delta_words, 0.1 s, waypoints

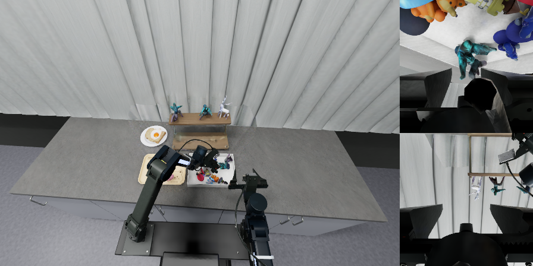R 209 710 347, -1 6 100, -100 1 -1, 84. L 109 914 492, 75 62 22, -45 25 85, 41. Camera 987, 0 77 63, 100 0 0

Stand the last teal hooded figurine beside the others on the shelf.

R right 0 L right 11 up 3 away 2 tipaway 2 cw 2 tipright 1 close 1
